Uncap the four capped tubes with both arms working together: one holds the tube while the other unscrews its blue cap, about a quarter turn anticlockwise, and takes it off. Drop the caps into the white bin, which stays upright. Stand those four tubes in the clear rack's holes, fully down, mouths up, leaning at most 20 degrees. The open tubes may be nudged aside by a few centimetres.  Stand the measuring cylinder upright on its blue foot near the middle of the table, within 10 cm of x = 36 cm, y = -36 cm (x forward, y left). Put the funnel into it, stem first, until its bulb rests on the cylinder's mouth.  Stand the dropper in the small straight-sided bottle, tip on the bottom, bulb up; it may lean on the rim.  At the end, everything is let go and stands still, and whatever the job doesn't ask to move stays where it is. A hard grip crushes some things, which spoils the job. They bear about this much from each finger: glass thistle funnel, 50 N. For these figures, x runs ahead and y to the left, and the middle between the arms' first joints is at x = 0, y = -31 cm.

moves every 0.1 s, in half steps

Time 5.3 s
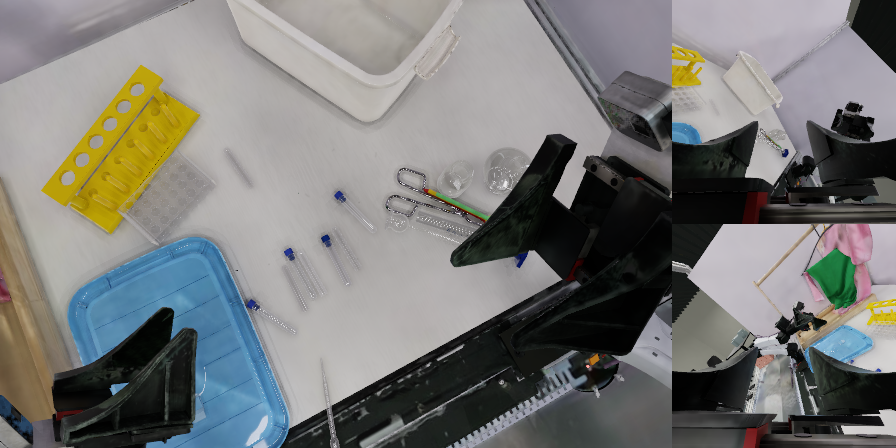C578 R526590257405474486472564572081 L459621253513478597553419475081

R502510508504502491500 L496512509494498512500
R503520514508506482500 L494524518488498521500
R504530519512508471500 L488540529483496535500
R506528525517512467500 L486542536479496544500
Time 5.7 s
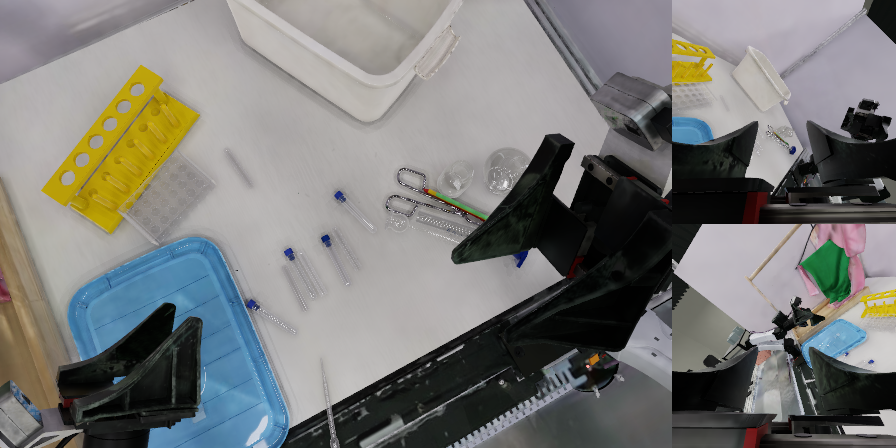C578 R527592258403482487478564574081 L458628256513488598559421483081

R507534529518512463500 L486534538481498552500
R504548534517512459500 L486526536484498557500
R505560538516512453500 L486528536485500559500
R507564537517514451500 L484532537485500559500
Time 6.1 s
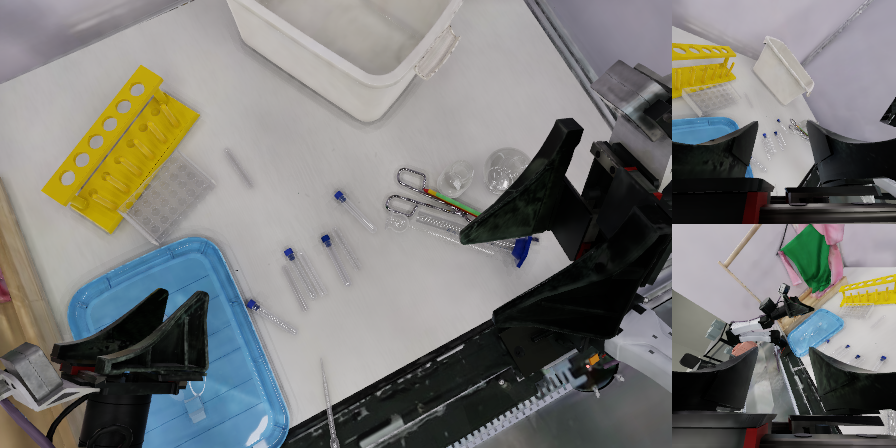C578 R527597262400501491493560580081 L455636262512503599576435493081

R509564539521514448500 L482532539482498557500
R512566544523518448500 L485530540482498557500
R514568544524518445500 L483528541484498557500
R516568544524518445500 L479528542485496559500
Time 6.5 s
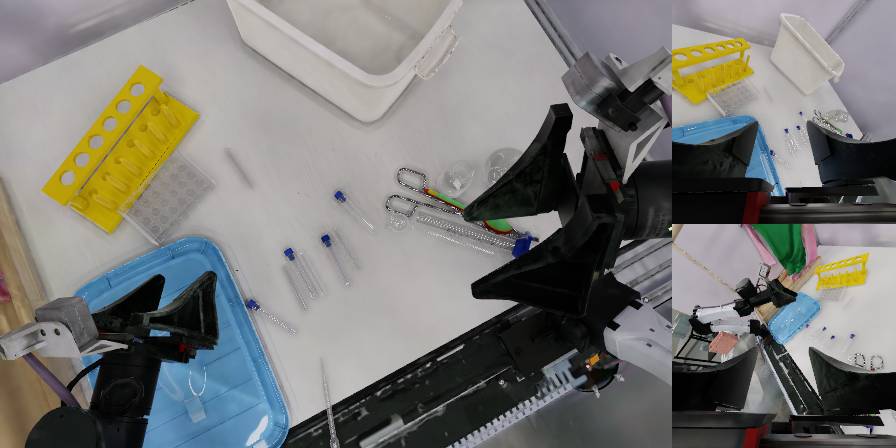C578 R528605268403525500514553584081 L453645267509521597589454501081

R518566543526518445500 L476532540485496559500
R519560547526518445500 L477524542485496559500
R519556549529520446500 L475520543486496556500
R520552553529520446500 L475520545486496555500
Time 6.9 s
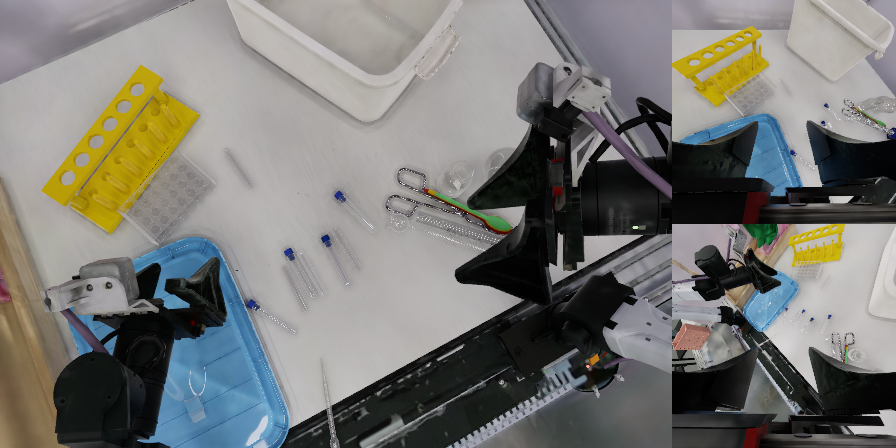C578 R530614273413549509531539587081 L451654273502534594597478506081

R520550553529520448500 L476514538488496548500
R521542555530520450500 L480506531493496541500
R519528545525516464500 L485492524498498529500
R516520542522516470500 L490480519504500519500
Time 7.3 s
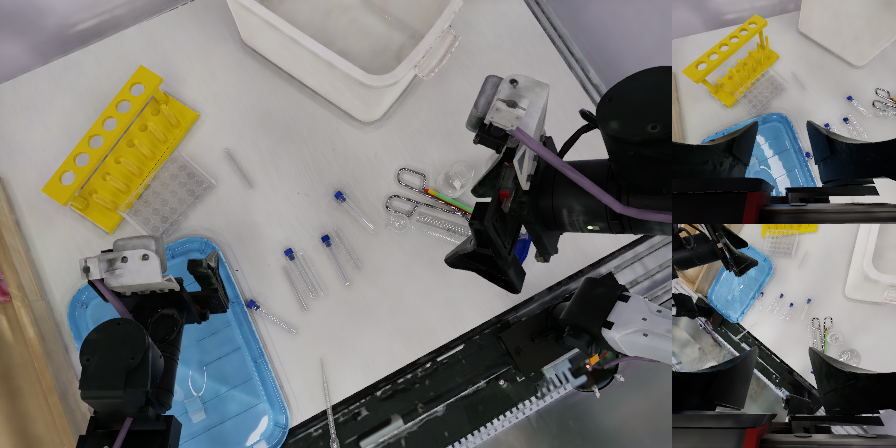C578 R532622277428567518543522588081 L449659275495541591600495507081

R515512538521514475500 L493474516507500513500
R510508535519512477500 L497472515508500508500
R507502531518508481500 L499470515507502505500
R506496527516508488500 L504472516507502505500
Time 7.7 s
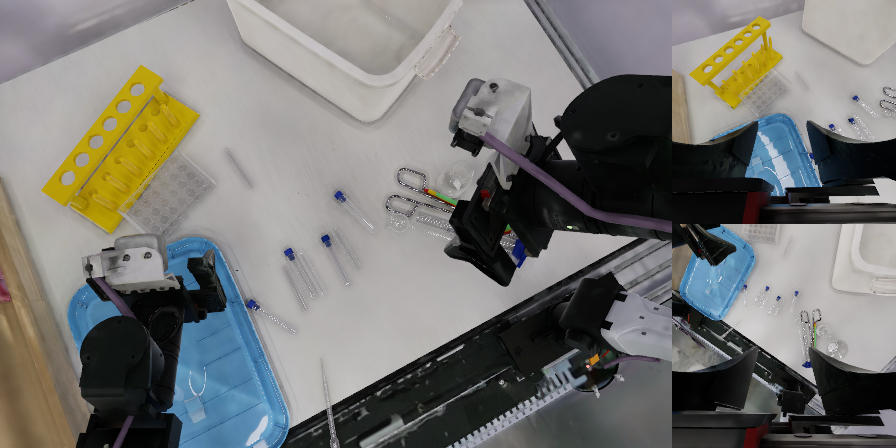C578 R534626280438574525549512587081 L448658276493541591600499508081

R504498526514508489500 L503474514507502503500
R503496524514506489500 L504486507
R501498524513506487500 L501496504
R501494522512506491500
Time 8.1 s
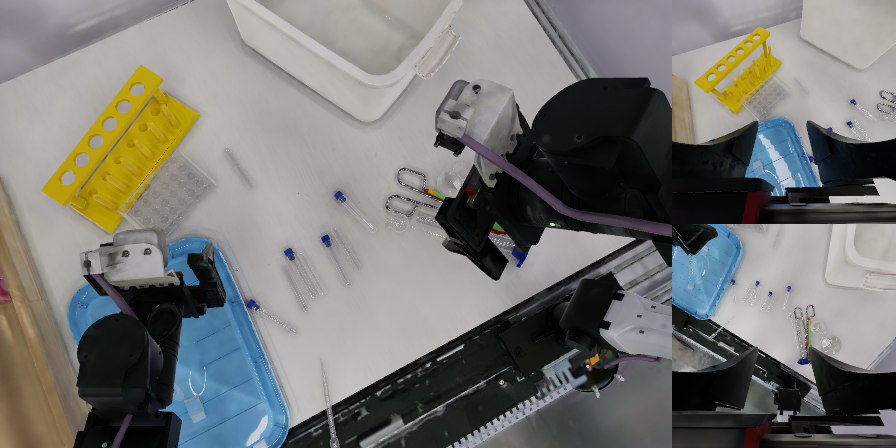C578 R534629282444578528551505586081 L449656277494539592600500507081

R500488518511504495500
R499484515510504500500
R498482511509502502500 L500496502
R496482511509502502500 L500496502
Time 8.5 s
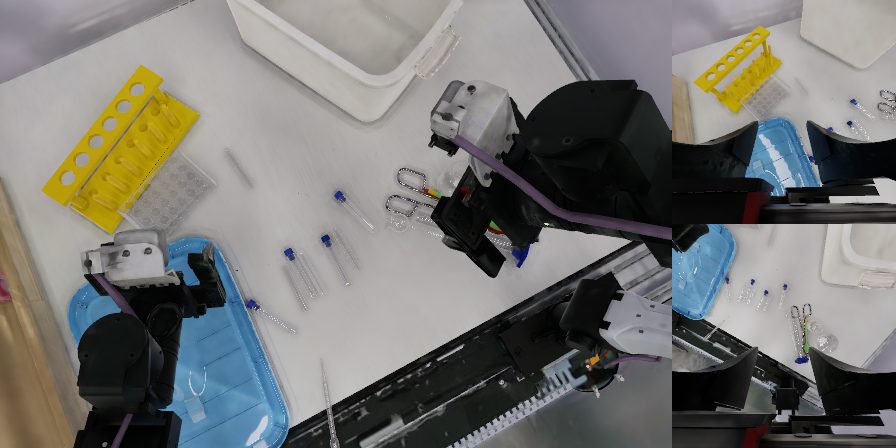C578 R535629283446579530552503585081 L449656277494539592600500507081

R496482511507502503500 L500496502
R496484509507502503500 L500496502
R497490507
R498498502
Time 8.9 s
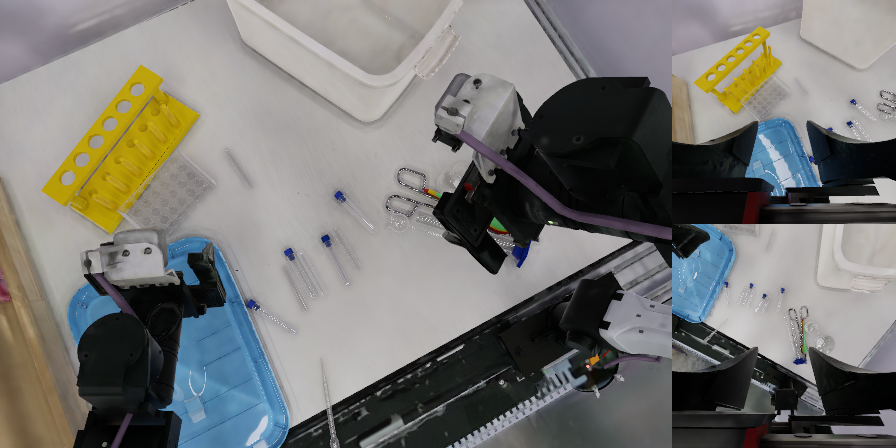C578 R534627284446577533553501585081 L449656277494539592600500507081

hold
hold
hold
hold
